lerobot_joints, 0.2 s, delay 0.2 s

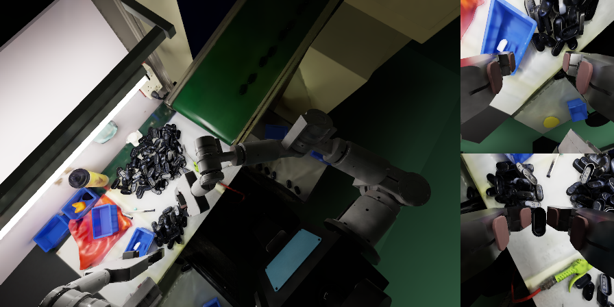R joints 1 108 27 -44 77 82 -13, 506 204 113, 14 43 -89, 94 -34 -1, 28. L joints -150 -72 113 -105 -69 149 -23, 440 453 113, -8 0 -100, -63 -77 5, 102. Camera 383 5 1037, 14 -15 -98, -70 -72 1
{"right_j1.pos": 0.8, "right_j2.pos": 107.8, "right_j3.pos": 27.0, "right_j4.pos": -43.8, "right_j5.pos": 76.9, "right_j6.pos": 82.0, "right_j7.pos": -13.0, "right_grip.pos": 28, "left_j1.pos": -150.0, "left_j2.pos": -72.2, "left_j3.pos": 113.3, "left_j4.pos": -105.1, "left_j5.pos": -69.0, "left_j6.pos": 149.0, "left_j7.pos": -22.6, "left_grip.pos": 100}

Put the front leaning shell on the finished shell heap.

{"right_j1.pos": -7.9, "right_j2.pos": 110.1, "right_j3.pos": 25.1, "right_j4.pos": -43.1, "right_j5.pos": 80.5, "right_j6.pos": 67.3, "right_j7.pos": -29.1, "right_grip.pos": 27, "left_j1.pos": -150.0, "left_j2.pos": -72.2, "left_j3.pos": 113.3, "left_j4.pos": -105.1, "left_j5.pos": -69.0, "left_j6.pos": 149.0, "left_j7.pos": -22.6, "left_grip.pos": 100}
